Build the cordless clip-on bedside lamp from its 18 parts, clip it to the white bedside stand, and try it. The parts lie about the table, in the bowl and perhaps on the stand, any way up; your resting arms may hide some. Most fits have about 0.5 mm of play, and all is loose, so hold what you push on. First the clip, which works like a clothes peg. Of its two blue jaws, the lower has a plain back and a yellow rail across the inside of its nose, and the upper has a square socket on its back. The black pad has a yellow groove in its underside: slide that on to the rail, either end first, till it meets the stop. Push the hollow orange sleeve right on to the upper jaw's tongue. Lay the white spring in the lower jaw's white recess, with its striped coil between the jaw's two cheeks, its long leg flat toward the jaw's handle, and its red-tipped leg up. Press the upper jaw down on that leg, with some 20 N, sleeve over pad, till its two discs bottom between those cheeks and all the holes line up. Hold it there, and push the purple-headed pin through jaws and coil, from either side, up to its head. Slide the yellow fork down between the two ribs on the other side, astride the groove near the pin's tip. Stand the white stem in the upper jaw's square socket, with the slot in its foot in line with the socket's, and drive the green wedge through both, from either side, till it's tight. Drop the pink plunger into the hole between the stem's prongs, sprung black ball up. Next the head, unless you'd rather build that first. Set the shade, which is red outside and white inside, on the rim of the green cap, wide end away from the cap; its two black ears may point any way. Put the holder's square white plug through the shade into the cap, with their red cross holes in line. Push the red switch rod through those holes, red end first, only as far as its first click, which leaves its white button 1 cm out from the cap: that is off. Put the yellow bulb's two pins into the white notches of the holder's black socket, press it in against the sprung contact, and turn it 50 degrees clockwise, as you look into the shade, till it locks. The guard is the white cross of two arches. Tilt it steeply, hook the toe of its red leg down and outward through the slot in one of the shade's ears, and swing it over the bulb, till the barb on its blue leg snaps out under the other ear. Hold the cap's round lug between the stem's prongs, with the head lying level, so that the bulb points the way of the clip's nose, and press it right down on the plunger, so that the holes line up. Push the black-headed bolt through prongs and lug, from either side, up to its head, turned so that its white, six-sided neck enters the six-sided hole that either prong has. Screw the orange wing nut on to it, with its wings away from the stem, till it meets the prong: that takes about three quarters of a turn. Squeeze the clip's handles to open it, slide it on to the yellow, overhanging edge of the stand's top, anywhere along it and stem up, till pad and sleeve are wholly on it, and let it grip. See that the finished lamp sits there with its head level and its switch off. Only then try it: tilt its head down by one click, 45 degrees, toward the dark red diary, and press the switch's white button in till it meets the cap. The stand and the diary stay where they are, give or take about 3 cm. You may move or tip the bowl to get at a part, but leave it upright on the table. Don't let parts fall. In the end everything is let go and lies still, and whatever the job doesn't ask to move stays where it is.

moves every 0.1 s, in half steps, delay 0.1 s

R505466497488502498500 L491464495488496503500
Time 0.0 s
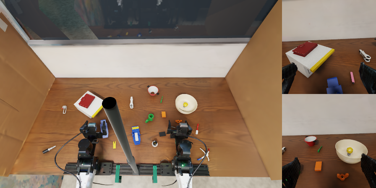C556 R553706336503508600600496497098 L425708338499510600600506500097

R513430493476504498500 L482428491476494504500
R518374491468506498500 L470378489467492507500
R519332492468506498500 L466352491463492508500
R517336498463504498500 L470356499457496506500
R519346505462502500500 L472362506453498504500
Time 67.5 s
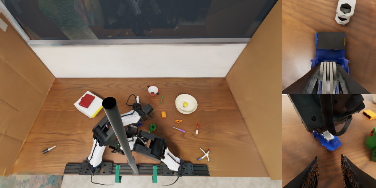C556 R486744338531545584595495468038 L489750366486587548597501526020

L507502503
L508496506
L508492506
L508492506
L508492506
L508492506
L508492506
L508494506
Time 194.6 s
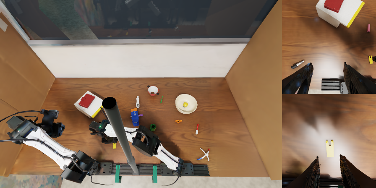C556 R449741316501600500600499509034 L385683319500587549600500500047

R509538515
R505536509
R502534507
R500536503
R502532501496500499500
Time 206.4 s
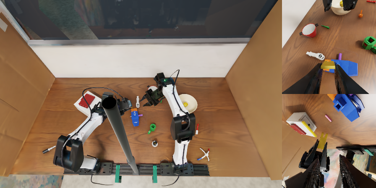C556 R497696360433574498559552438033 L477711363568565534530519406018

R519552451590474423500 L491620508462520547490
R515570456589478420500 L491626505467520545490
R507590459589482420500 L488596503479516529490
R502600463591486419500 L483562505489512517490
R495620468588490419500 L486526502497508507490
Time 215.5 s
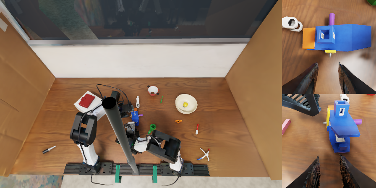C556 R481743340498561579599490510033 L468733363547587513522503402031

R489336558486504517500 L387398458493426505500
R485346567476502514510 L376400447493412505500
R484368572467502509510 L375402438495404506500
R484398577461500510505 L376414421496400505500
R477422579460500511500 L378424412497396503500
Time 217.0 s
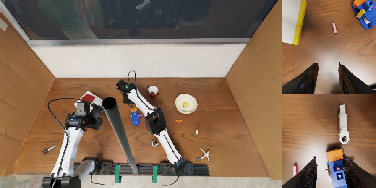C556 R478733385503597522600497500042 L431706337515591539593500464031

R486542504492494507500
R494516498495496506500
R499514494493498502500
R502514494
R504514495
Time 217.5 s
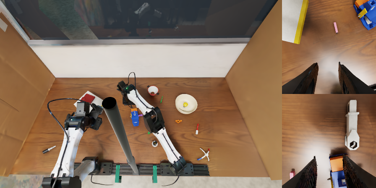C556 R476737386500598521600499502042 L430706336514591540594501465031

R503510497
R504508498
R506506499
hold
hold
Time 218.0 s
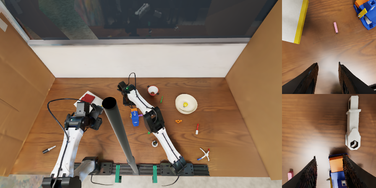C556 R477738385500598519600500503042 L430706336514591540594501465031

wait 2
R510486498510500500500 L537514504512496497500
R518474497517500501500 L572530509524492496500
R546466481525502497500 L611546512536482490500
R565448480538502497500 L625556513540470486500
R573446479542504495500 L625572511538458484500
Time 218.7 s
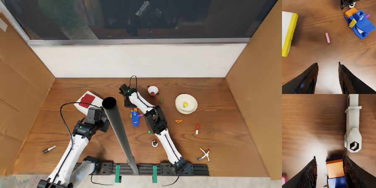C556 R480741384497596529600502503042 L449712339520580557592504462031

R576458479537504492500 L616582511538450487500
R559494496525504492500 L607578517543444488500
R538522513513502493500 L600576519547442489500
R524518514507502495500 L576552523547444489500
R517512504504502495500 L558524526548448485500
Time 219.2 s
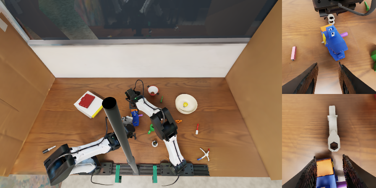C556 R488739385497589545600503502042 L479731340513560579598503482031

R514514496501502493500 L527496524537462489500
R513514493499502494500 L513478518526476490500
R513512493499502494500 L509468515518486491500
R513512493499502494500 L515474510511492493500
R511510496 L519478505509496495500
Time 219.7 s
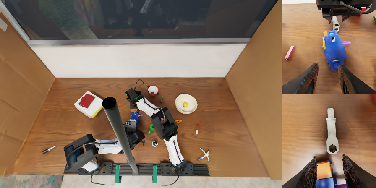C556 R489740384498590544600501502042 L480732343501549587600502497031

R507504498 L519482505507498495500
L513490503
L509496502
L507498501
hold
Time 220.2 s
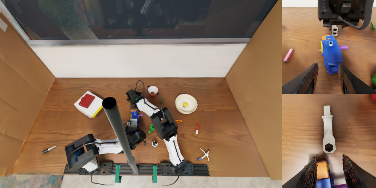C556 R490741384500589545600500501042 L482730344501547589600500499031

hold
hold
R492500522506500502500
R485504542510500503500
R489524540506500502500
R495534532
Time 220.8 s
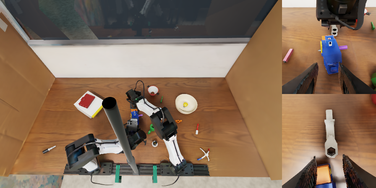C556 R489743387499588547600500502042 L483730344501546589600500499031

R496528527502500501500
R496516525
R494508521
R493506518502500501500
R495506516499500502500
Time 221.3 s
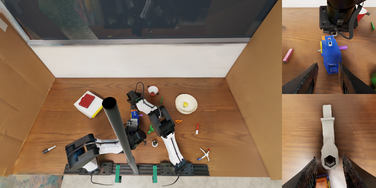C556 R489749388500589546600499501042 L483730344501546589600500499031

R495508516
R495508519
R492504519
R493508518500498503500
R494506513
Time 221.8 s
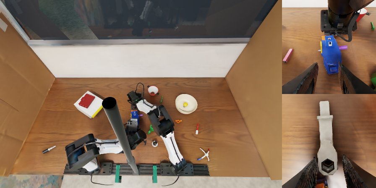C556 R490752389501589545600499501042 L483730344501546589600500499031

R493504512
R491504511
R491504511
R491504511
R491504511
R492502507
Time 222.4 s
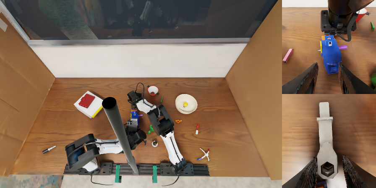C556 R490753390501589545600499501043 L483730344501547588600500498031

R492498504
R493496502
R496494502
R499494502
R499494502
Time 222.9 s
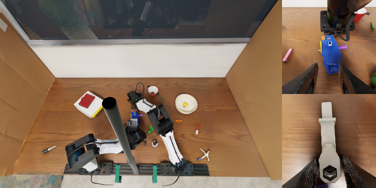C556 R489753390499589545600500502043 L483730344501547588600500498031

R499494502
R499494502
R500496503
R500496503
R499496502
R499496502
hold
R500498500500500500460
R500498500500500500460
R500498500500500500475
R500498500500500500474
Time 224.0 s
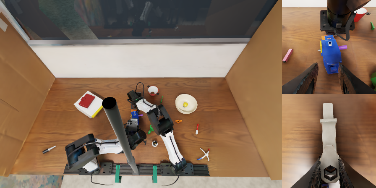C556 R489753390499589545600500502026 L483730344501547588600500498031

R500498500500500500474
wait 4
R499456502503500503490
R497414503
R496392502501506511490
R489374507502512522490
R484394497487526538490
R483424483470540550490
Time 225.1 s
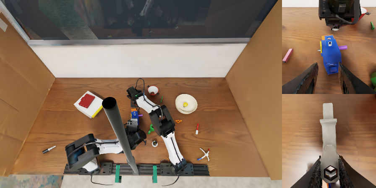C556 R490740388498593538600503498026 L483730344501547588600500498031

R475438470453554565490
R466438462444564573490
R460438460436572574490
R455446457428574573490
R454454458421574570490
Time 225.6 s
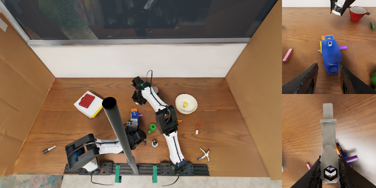C556 R489725382472595511584530455026 L483730344501547588600500498031

R457458458415574568490
R460454463410572564490
R464448466407570561490
R468458467401570556490
R472470465392568552490
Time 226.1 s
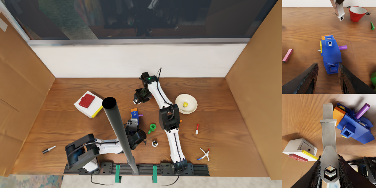C556 R485716376438578486542517411026 L483730344501547588600500498031

R477480474400558548490
R483486483411548544490
R484502487435532533490
R485512493459520526490
R488518490472512516490
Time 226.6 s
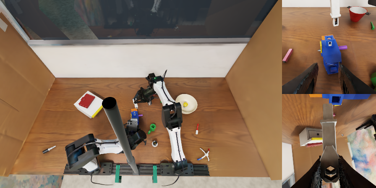C556 R483711375418553480515486402026 L483730344501547588600500498031

R493516487477506510490
R497508488482504506490
R497508488485502506490
R499508489488502506490
R499510489488502506490
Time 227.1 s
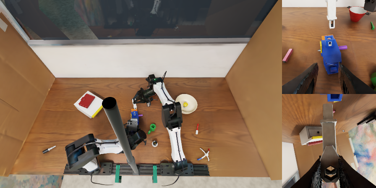C556 R482712375416550479513482403026 L483730344501547588600500498031

R500512490488502503490
R499506494493502502490
R500504497
R501504498
hold
